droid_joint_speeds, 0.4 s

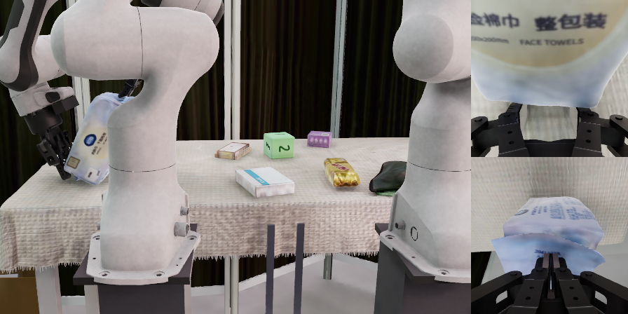R joints 42 18 16 -117 39 161 71, 365 342 211, 3 56 -83, -100 6 0, 1. L joints 16 23 22 -133 -35 133 115, 371 493 23, -3 -37 -93, -100 7 1, 43. Camera -817 114 375, 97 -2 -26, -2 -100 0

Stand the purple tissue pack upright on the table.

[0.12, 0.08, -0.11, 0.15, -0.21, -0.09, 0.23, 1.00, 0.14, 0.16, 0.03, 0.26, 0.05, -0.14, 0.08, 0.50]
